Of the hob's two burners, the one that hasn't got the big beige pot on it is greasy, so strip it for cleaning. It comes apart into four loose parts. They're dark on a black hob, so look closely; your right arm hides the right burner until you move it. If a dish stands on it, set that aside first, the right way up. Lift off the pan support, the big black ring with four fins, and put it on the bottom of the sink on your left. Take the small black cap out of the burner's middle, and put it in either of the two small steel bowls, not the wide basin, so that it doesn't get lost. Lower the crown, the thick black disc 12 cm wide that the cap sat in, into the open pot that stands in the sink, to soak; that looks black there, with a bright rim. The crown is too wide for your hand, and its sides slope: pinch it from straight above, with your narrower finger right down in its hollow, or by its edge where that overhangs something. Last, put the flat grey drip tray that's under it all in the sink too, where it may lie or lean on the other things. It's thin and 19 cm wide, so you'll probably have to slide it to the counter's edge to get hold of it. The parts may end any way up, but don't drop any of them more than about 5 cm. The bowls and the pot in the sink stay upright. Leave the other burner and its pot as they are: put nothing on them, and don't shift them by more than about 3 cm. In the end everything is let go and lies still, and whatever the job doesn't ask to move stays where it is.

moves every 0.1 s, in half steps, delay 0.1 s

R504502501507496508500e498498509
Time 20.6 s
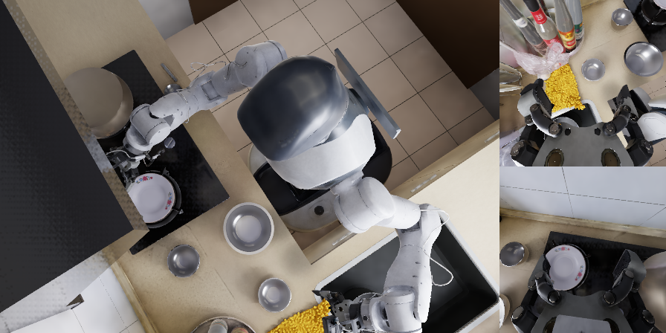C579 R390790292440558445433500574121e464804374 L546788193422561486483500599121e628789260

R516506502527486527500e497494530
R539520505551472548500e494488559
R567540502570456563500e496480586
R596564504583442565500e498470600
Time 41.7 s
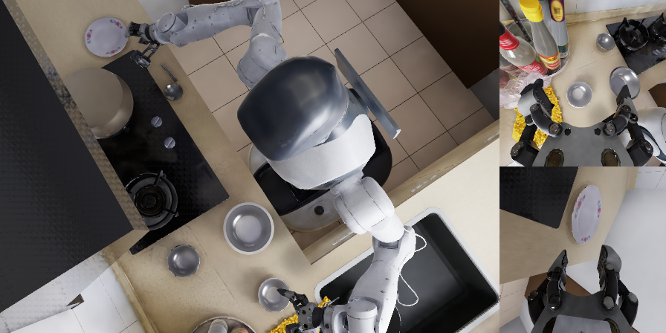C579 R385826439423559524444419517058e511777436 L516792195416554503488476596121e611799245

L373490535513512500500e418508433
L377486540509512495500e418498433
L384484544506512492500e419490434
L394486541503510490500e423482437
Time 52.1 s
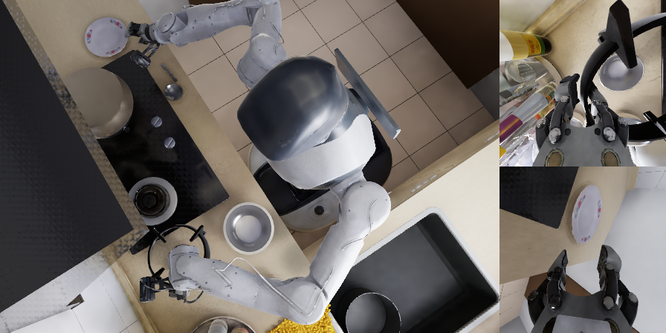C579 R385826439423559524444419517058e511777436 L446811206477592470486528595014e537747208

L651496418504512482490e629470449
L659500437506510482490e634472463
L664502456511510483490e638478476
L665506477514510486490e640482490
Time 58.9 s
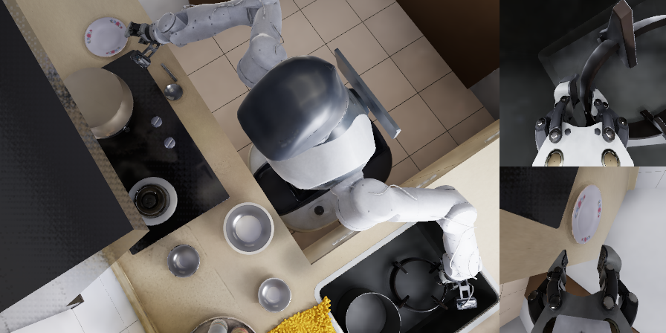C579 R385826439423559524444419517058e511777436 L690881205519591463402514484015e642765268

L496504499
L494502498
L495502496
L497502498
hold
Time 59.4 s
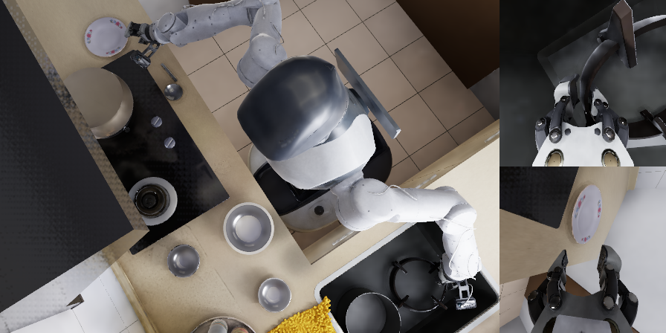C579 R385826439423559524444419517058e511777436 L690882205519591463402514485015e641766268

hold
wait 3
L500512500
L500524500
L497526500
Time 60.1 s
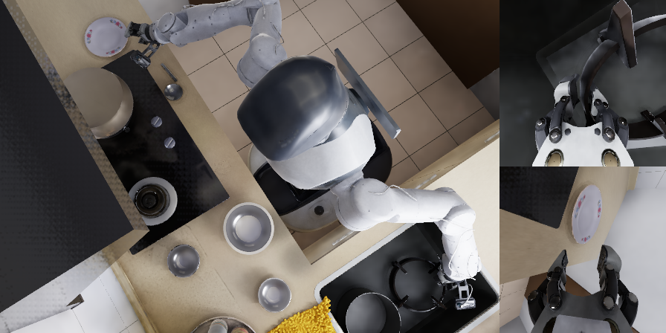C579 R385826439423559524444419517058e511777436 L690883205519591464402514485014e641767267

L497526500
L499526502
L499516502500500500523
L499506502501500498523
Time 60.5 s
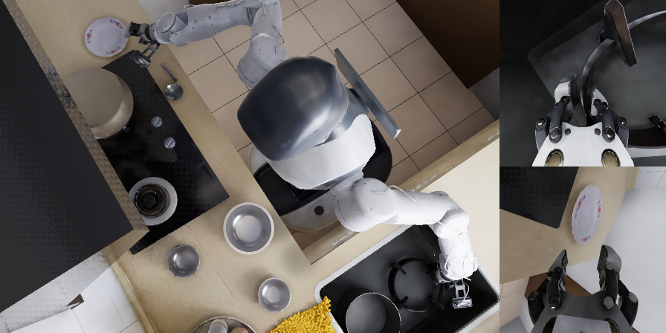C579 R385826439423559524444419517058e511777436 L689888205518591463402514485015e639771265

L502502501501500498518
L501504506
L501504506
L498504506
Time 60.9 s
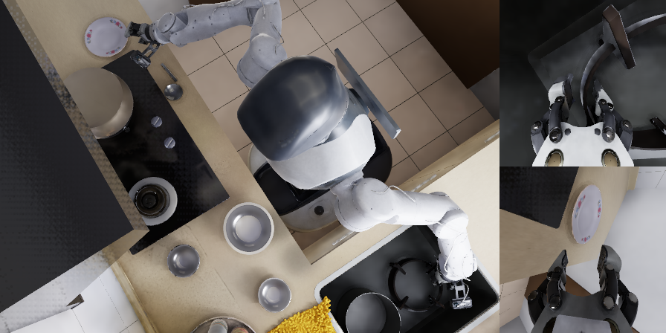C579 R385826439423559524444419517058e511777436 L689888204519591463402514485035e639772265

L501502506
L501490506
L502478504
L502470501
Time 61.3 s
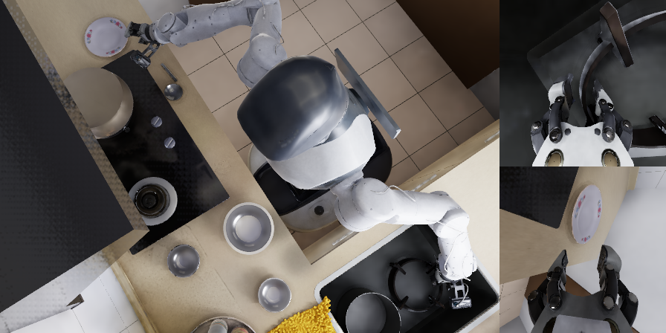C579 R385826439423559524444419517058e511777436 L689887205519591463402514485035e639771265

L503468500
L503476502
L504476501500500500515
L502474501500500500515
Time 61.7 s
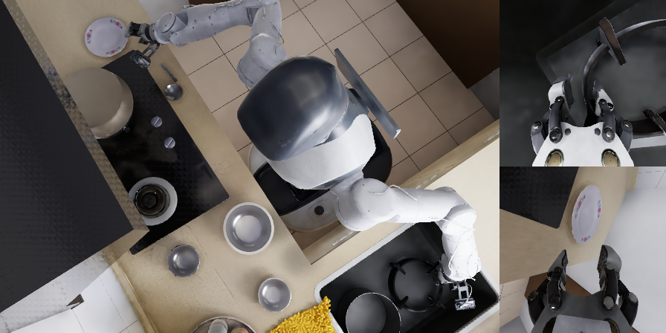C579 R385826439423559524444419517058e511777436 L689881205518591463402514485038e642765268

L503470500500500500509
L502470501
L502468501
L502472501
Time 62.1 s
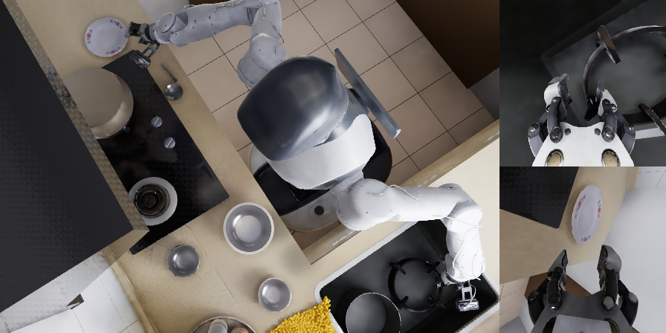C579 R385826439423559524444419517058e511777436 L689876205518591464402514486049e643761269

L503484500
L503494500
hold
hold
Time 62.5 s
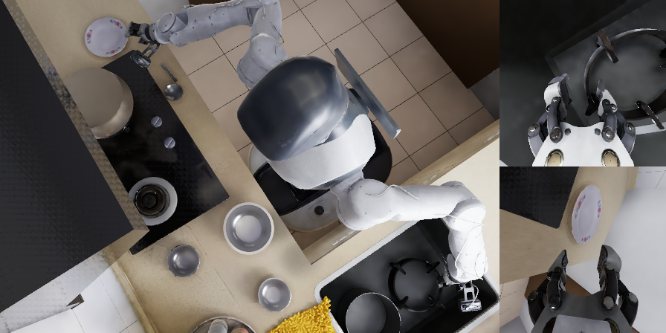C579 R385826439423559524444419517058e511777436 L689873205518591464402514486049e644758271

L499492504e501494508
L493472509500496503500e504478524
L486442514499494504500e505456542
L480410512e504434557
L475384509e497422562
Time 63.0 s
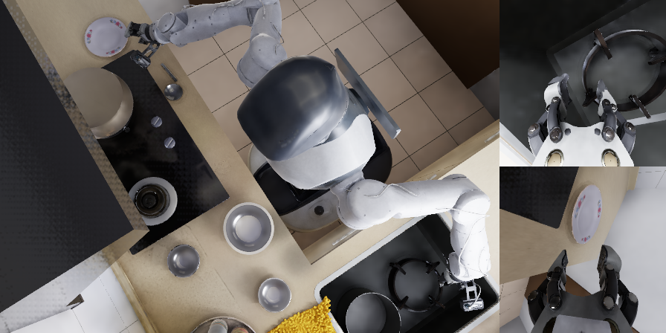C579 R385826439423559524444419517058e511777436 L687865207517592464402512483049e644752276

L473368499e491416559
L471370495498504496500e486420553
L474390495499506494500e485434542
L480428497e487458526
